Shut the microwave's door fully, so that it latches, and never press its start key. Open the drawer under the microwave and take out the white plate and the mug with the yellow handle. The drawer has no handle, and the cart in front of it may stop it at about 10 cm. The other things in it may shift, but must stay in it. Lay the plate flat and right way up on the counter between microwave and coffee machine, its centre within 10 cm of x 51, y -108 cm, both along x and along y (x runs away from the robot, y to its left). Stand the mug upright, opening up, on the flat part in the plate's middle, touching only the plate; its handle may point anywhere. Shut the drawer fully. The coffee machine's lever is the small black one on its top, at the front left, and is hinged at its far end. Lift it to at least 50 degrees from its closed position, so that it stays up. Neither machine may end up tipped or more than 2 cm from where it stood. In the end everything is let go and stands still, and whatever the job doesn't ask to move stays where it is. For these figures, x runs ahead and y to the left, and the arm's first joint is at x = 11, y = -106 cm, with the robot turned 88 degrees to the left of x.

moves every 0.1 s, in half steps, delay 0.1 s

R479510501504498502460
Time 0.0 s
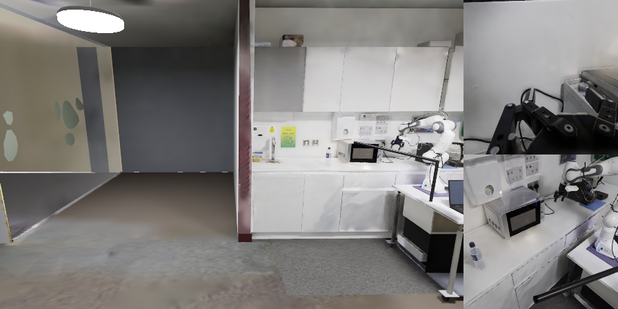C512 R986648999479597511403478506087e999563880

R457518503508496505460
R410538506518492510460
R373554507524490513460
R349568505528486516460
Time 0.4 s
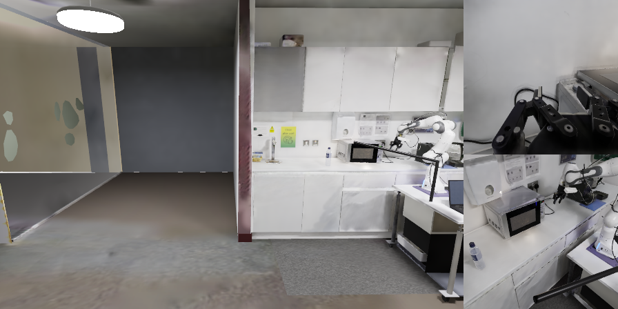C512 R978651999476596514403475504059e999563881

R339576504531486516460
R340578506532484518460
R342578509532484518466
R365566524527486514476
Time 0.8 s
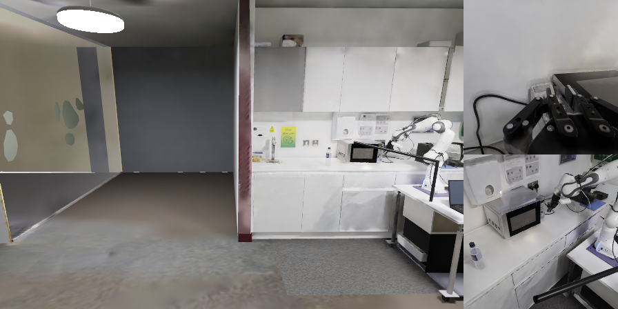C512 R953661999466590527406467492019e999562886

R385558537523490512486
R423538554516494507500
R448520564509496504500
R471506567505498501500
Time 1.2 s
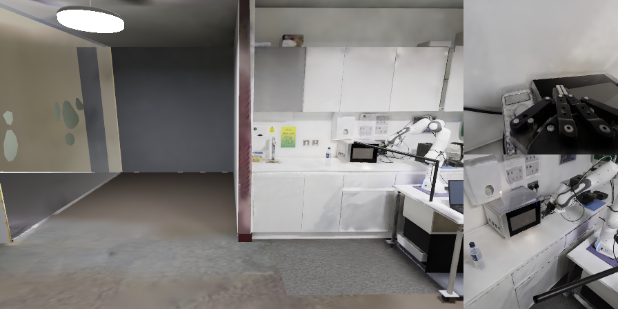C512 R937670999460585534408463484000e999563897

R484496561
R493494558
R498494555
R502496553
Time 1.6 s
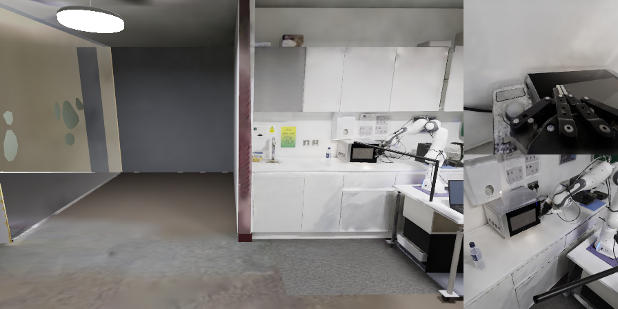C512 R934670999459584534409462484000e999564904

R501496551
R502496562
R506494576
R508492591
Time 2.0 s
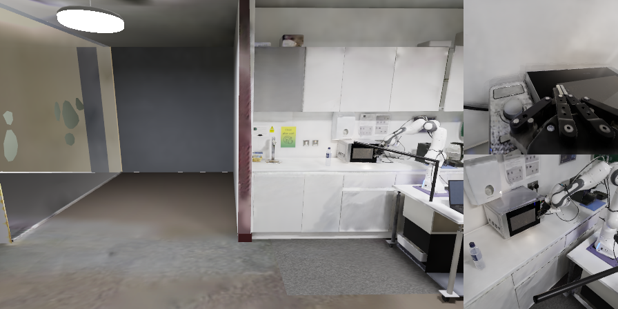C512 R933671999459585534409462484000e999564907

R511492603
R512490612506500499500
R512490617507500500500
R511490599507500500500
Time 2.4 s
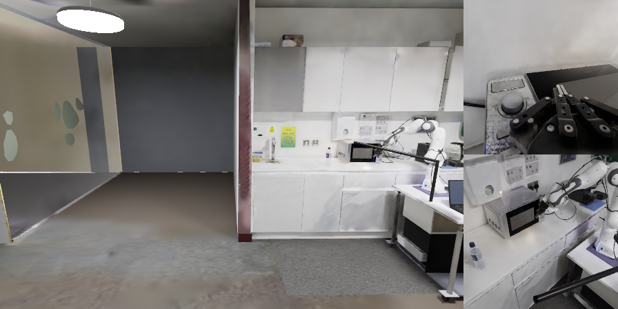C512 R933671999459585532409462484000e999565910

R511492592507500500500
R500500500500500500500
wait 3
R496500479
R493500458
R466504418499500498500
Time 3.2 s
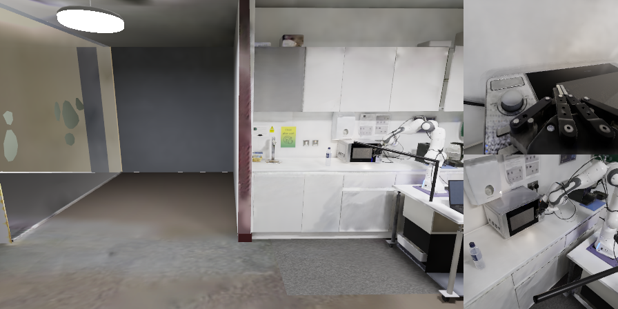C512 R933671999459585532409462484000e999565910

R443504383496502498500
R407506374494504494500
R385506380493504492500
R373506395492506491500
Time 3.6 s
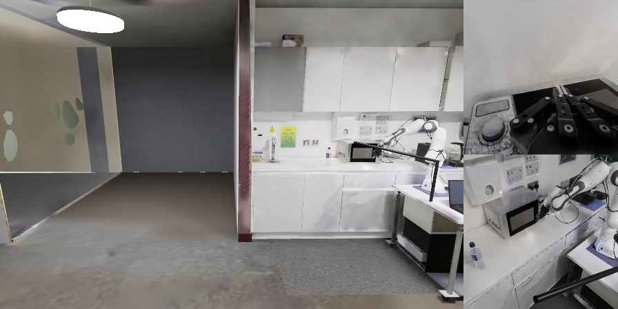C512 R922673999460587528408463485000e999564907

R367512408490506492500
R362518415489506493500
R356522421486506492500
R364530412491508489500
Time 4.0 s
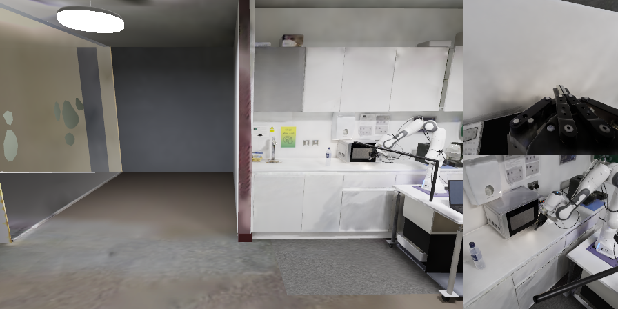C512 R902675989464590525407467487000e999565907

R373534402497508488500
R401542383510510485500
R427546369518510484500
R459550363531512481500
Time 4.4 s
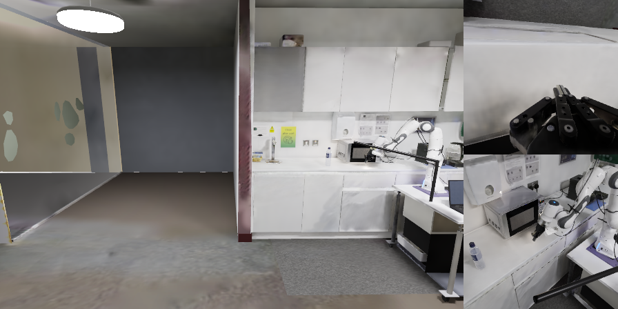C512 R884681971470592526405472489000e996568910

R480552363540514481500
R489552390552516482500
R491554416562518483500
R490556464570518488500
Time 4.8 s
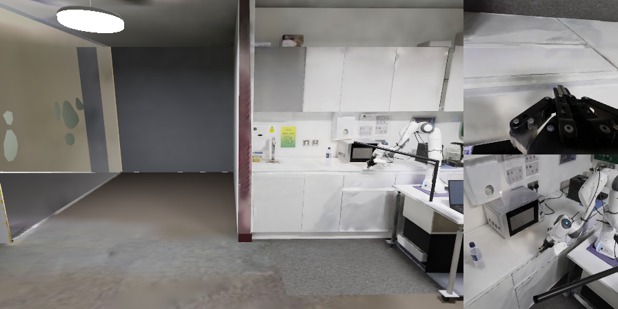C512 R882690949482587546402486489000e989570907

R485560498574518490500
R481562523575518492500
R479566539574516490500
R476556538561514493500
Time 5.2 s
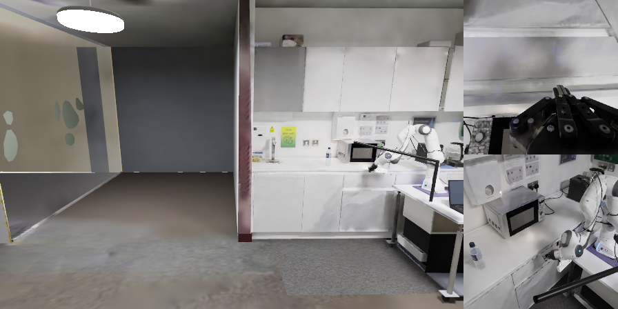C512 R883698945493565575400496494000e976576904

R475546532549510496500
R475524524529506498500
R479506520519504500500
R482490516510502501500
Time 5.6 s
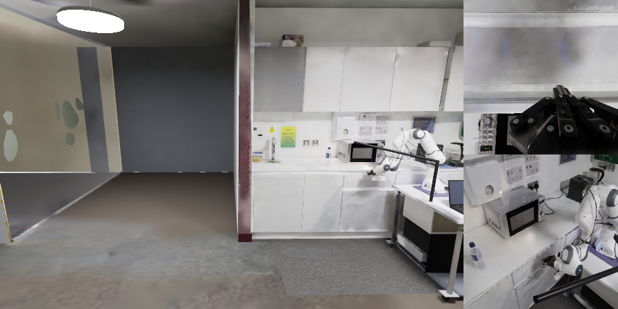C512 R882707947499547588400501498000e963586903

R485484514507502503500
R487484510505500501500
R491486508
R494490506
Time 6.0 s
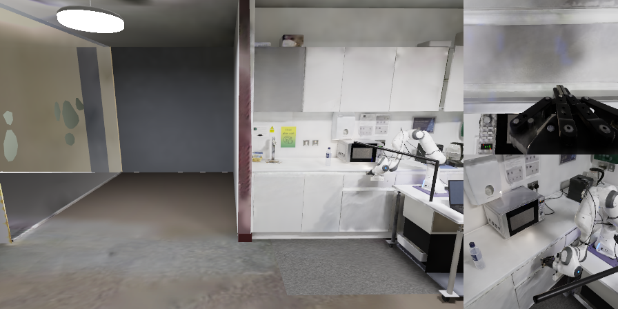C512 R881706949499545589400500499000e962588903

R497496502
hold
hold
hold
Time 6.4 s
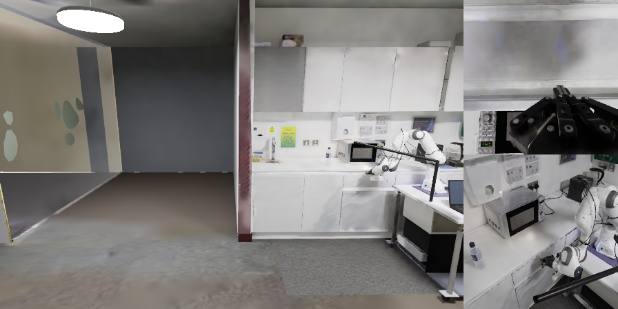C512 R880705949499544590400500499000e961588903

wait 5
R500500516
R500502531
R499504545
R499508552
R498512550
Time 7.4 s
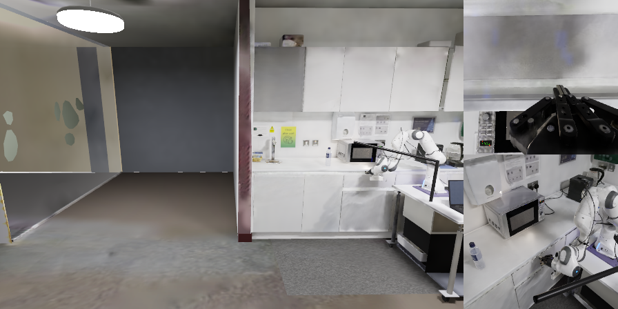C512 R881705953499542591400500499000e961588904

R496516544494498501500
R497518537493498500500
R495518531493498500500
R495520526493498500500
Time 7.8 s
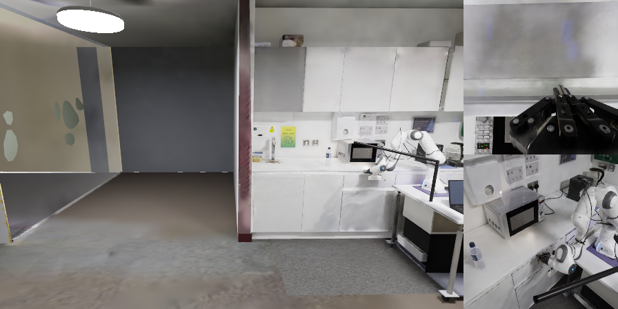C512 R881705960500541591400501500000e961589906

R493520523493498500500
R494522518491498501500
R495524515488498500500
R495524510487498501500
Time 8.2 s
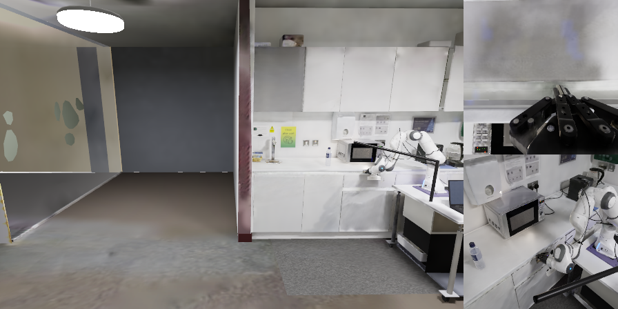C512 R881707963500542591400501500000e960590907

R496526509484498500500
R498526508484498500500
R500526507484498500500
R500526507484500500500
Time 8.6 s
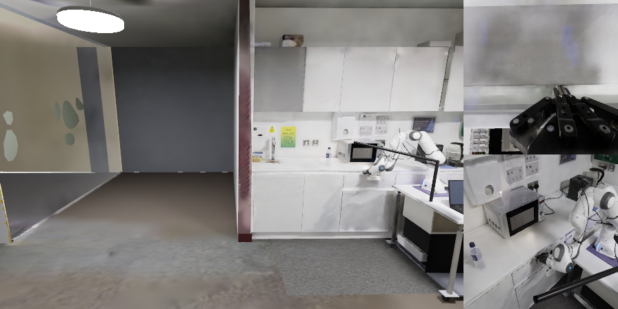C512 R880708963500544590400500499000e960590908

R500524507484500500500
R500526500481500500500
R500528493479500501500
R501530486477500500500
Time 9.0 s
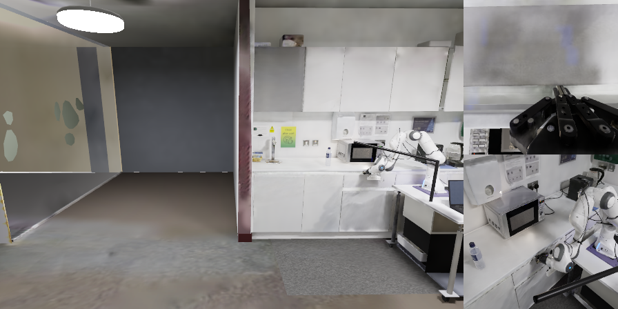C512 R880708963499545590400500499000e960590908

R503530477475500501500
R504532467467500499500
R504534456458498500500
R503536440443498499500
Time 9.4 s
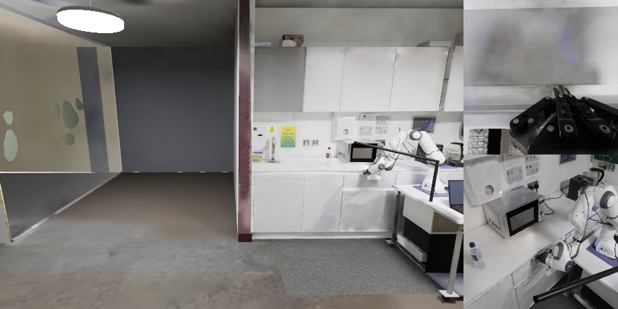C512 R880709963500549587400501500000e962589909

R504538422433498501500
R506538403427498502500
R508540390425496504500
R510538382429496503500
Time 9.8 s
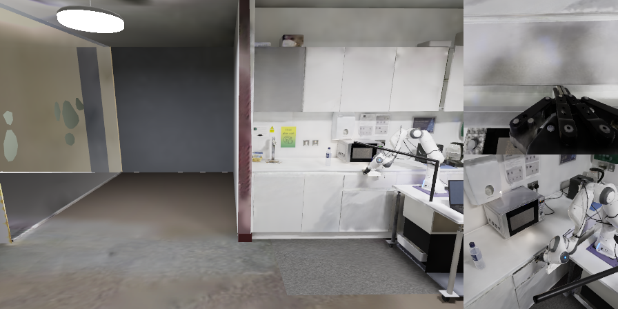C512 R879710959501568573400501500000e967585912

R512536378436496502500
R514534388449498501500
R515530402459498502500
R516528415469498503500
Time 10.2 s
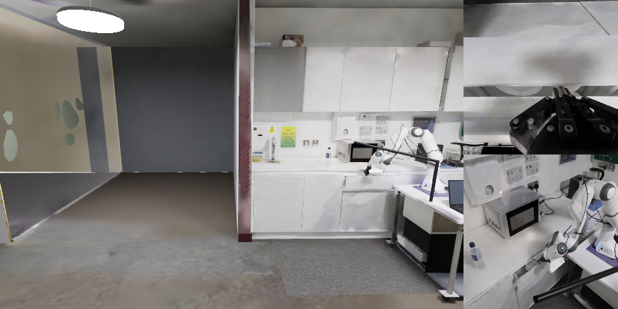C512 R878711948501584554400501499000e971582914

R518524426473500502500
R519518442478500502500
R518514456482500501500
R515510467488500503500
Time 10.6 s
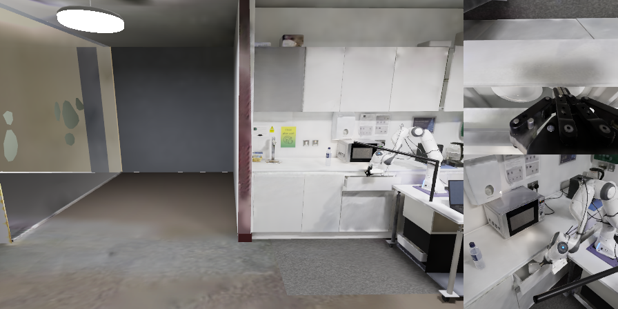C512 R879713942501588547400501499000e971582915

R515508467488500503500
R515496479488500503500
R514484489485500502500
R523460503480500503500
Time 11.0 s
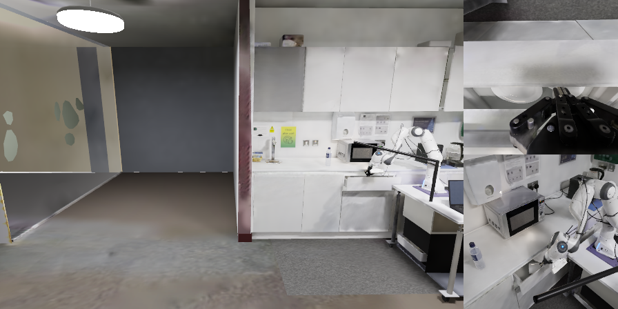C512 R879714942501589545400501499000e972582915

R528434516478500502500
R548404522473500502500
R565382526472500503500
R569390521477500505500
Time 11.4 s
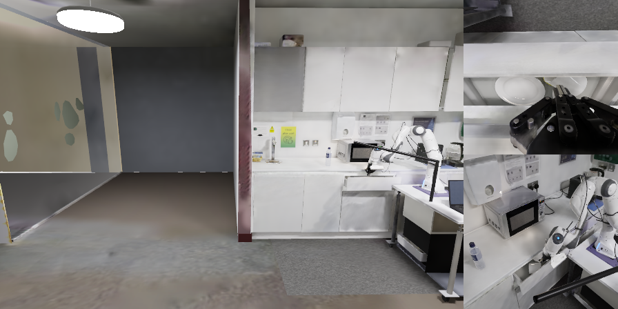C512 R882707943502594533400502499000e978578916

R565406514483498503500
R549440503492498502500
R533466496
R520484495
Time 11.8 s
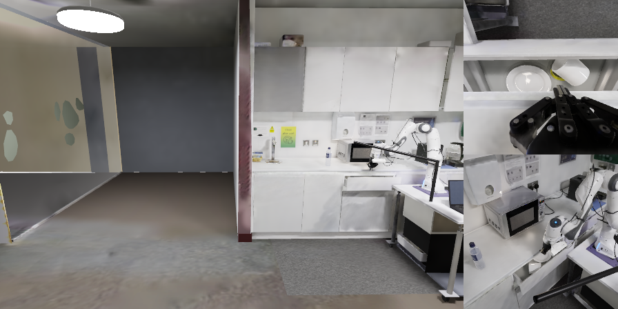C512 R888695946501597524400501498000e988571912

R512492497
R510492501
R507492503
R507490503
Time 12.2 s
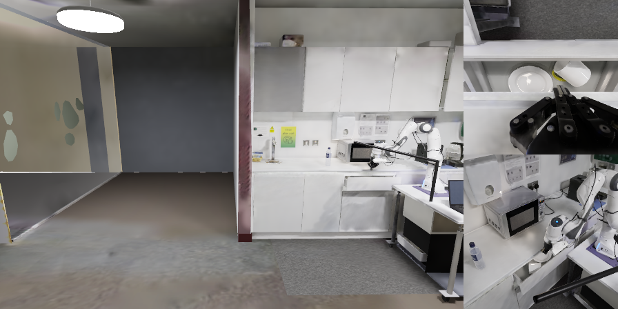C512 R890694945501597524400501498000e989570910

R505490501
R503494501
hold
hold
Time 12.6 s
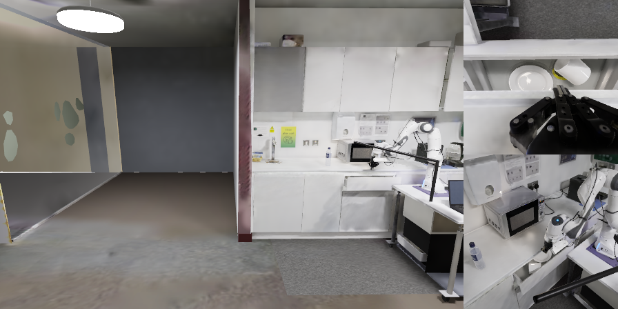C512 R891693945500597524400500498000e991569910

hold
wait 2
R521512499505500501500
R545522501512500500500
R589544504523502500500
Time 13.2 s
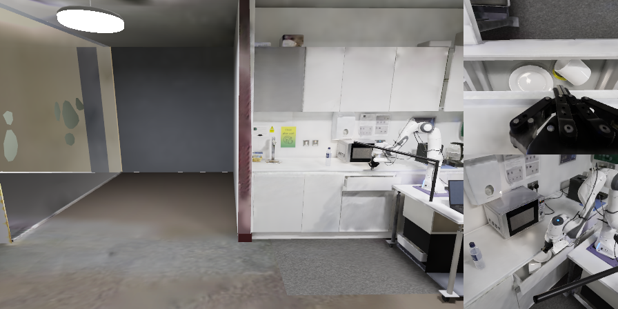C512 R891693945500597524400500498000e991569909

R624560511535502500500
R617582523533502501500
R596600531527502502500
R554608542516502504500
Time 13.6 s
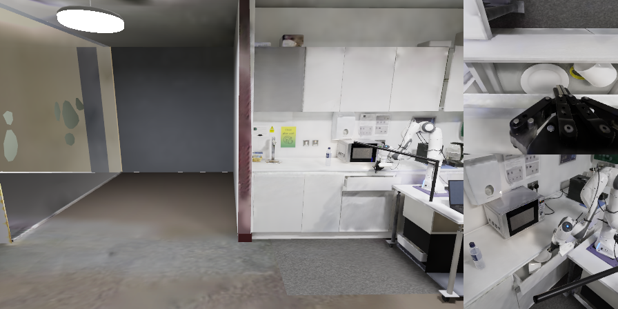C512 R907704947501593537400502498000e993568908

R520618549508502505500
R495620550
R482618551
R474608549
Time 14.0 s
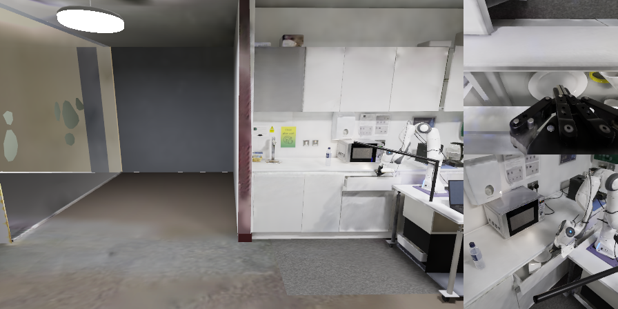C512 R915718953500591542400501498000e989572916

R471598548
R471584541
R472574535
R474562527
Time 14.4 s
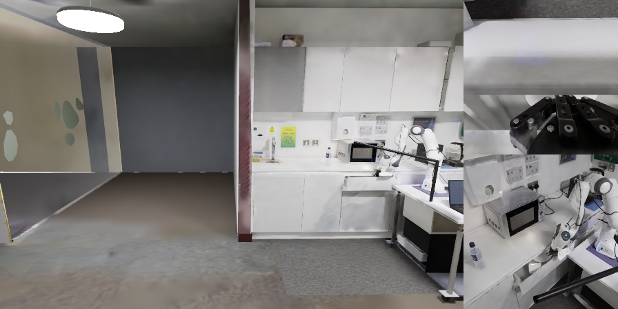C512 R914731959501591541400501498000e982579925

R477554523
R478538518
R481526514
R481518511
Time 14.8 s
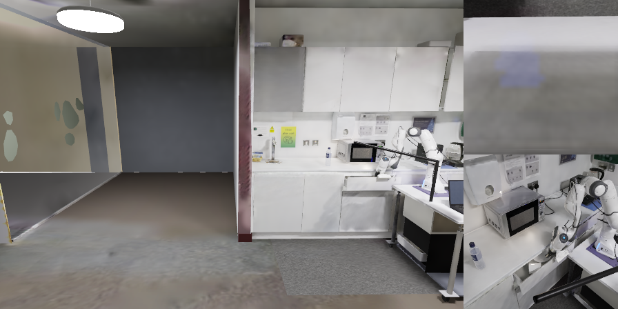C512 R913737961501591541400501499000e978584929

R483512510
R486512511
R488512507
R491510505
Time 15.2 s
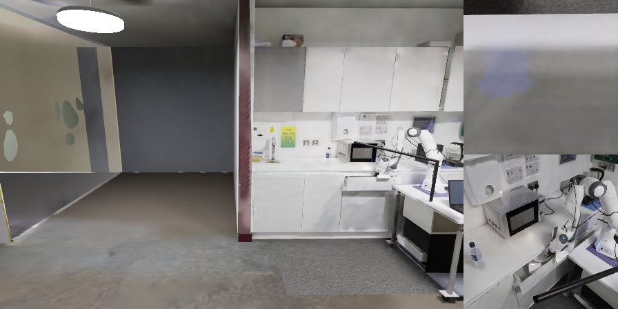C512 R912737962500591542400501498000e977585929

R495506503
hold
hold
hold
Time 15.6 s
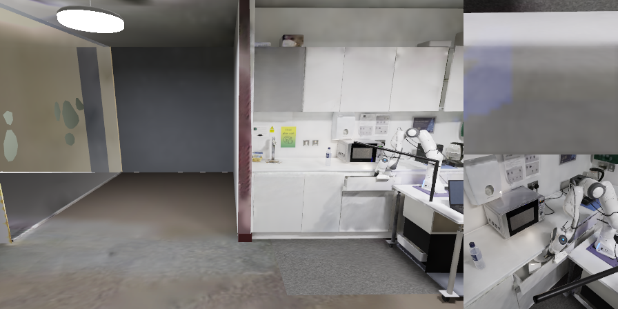C512 R911739962499591542400500498000e976586930

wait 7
R510498497
R516500495497500499500
R524500493
R530500491
R538502489495502499500
R541502487495502499500
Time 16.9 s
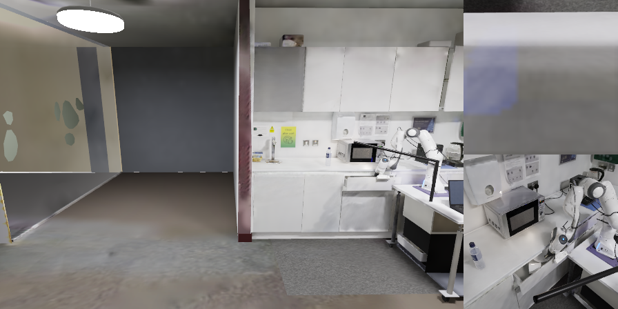C512 R912739962499591542400500498000e976586930

R541504487493502500500
R543504486495502499500
R543504486495502499500
R545504485493502497500
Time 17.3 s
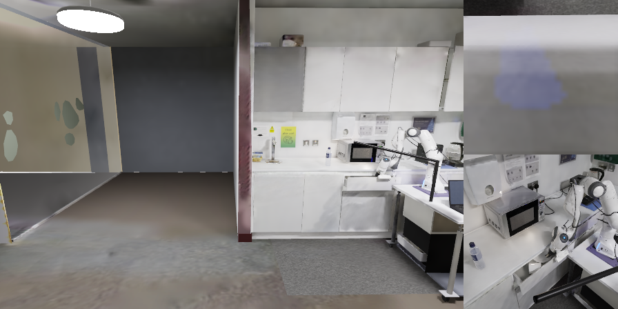C512 R915739962499592540400499498000e978585930

R545504485493502497500
R545504485492502498500
R546506486492500498500
R548506487493500497500
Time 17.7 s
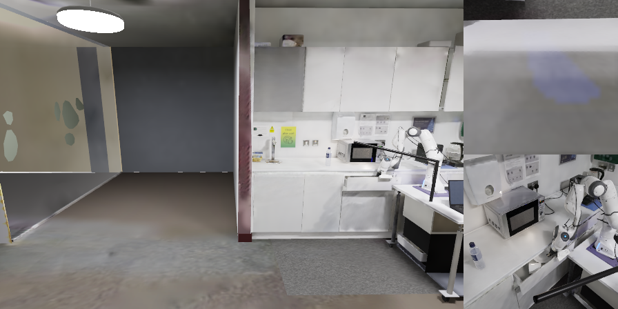C512 R918738961499592538400499499000e979583930

R548506487493500497500
R548508487493500497500
R548508487493502497500
R548508487493502497500
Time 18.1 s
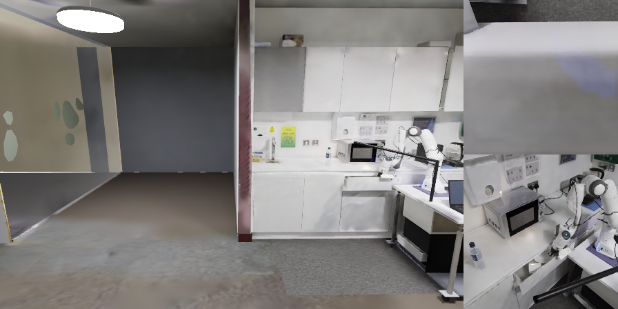C512 R921738960498593536400499498000e981582930

R550508486493502497500
R550508486493502497500
R550508486493502497500
R550508486493502497500
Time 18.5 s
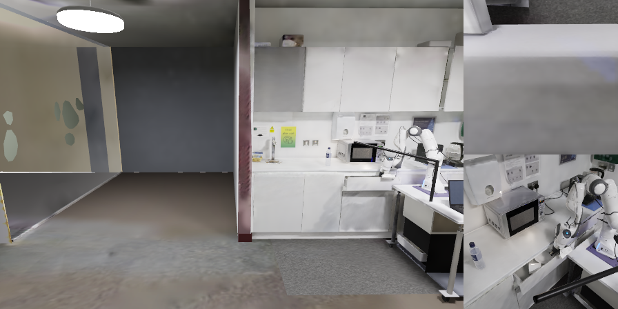C512 R925738959498594534400499498000e982581929

R550508486493502497500
R550508486493502497500
R551508488495502496500
R550508490495504496500
